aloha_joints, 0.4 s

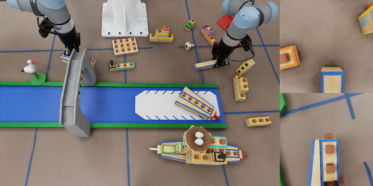R joints 24 -78 122 -91 106 179, 299 -234 81, 0 1 -100, -96 27 0, 14. L joints -34 -82 -109 -120 -114 -162, 334 462 15, 0 1 -100, 99 11 0, 32. Camera 845 -9 791, -42 7 -91, 8 100 5
[-0.587, -1.428, -1.905, -2.088, -1.985, -2.831, 0.37, 0.419, -1.365, 2.124, -1.586, 1.850, 3.121, 0.16]

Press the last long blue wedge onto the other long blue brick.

[-0.626, -1.395, -2.002, -2.011, -2.011, -2.798, 0.00, 0.419, -1.365, 2.124, -1.586, 1.850, 3.121, 0.00]
